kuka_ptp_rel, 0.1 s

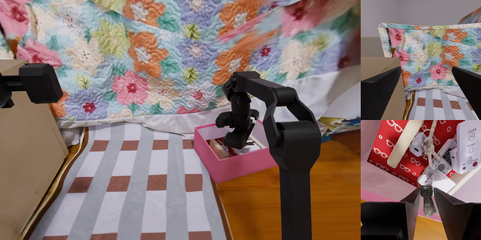R joints 4 122 110 -77 13 -50, 415 -263 115, 2 -23 -97, 81 -57 15, 19. L joints 5 37 62 -23 0 0, 246 271 445, 100 9 4, 9 -100 -1, 86. Camera -121 -22 569, 84 -2 -55, -3 -100 0

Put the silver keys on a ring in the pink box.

R: PTP_REL {A1 0.06, A2 0.02, A3 -1.11, A4 1.09, A5 0.00, A6 0.06}
R: GRIP(0.0)
